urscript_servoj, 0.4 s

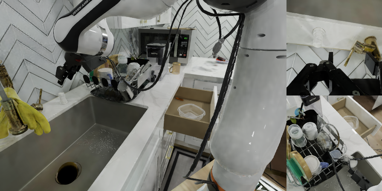R joints 10 5 18 -117 19 155 -33, 616 333 178, 41 40 -82, -70 71 -1, 59. Camera -103 368 426, 75 -47 -46, -53 -85 0
servoj([0.1702, 0.0793, 0.3108, -2.0418, 0.3385, 2.7012, -0.5813])
rq_move(86)

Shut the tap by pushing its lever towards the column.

servoj([0.2497, 0.2919, 0.2948, -1.8497, 0.2168, 2.7959, -0.4468])
rq_move(84)
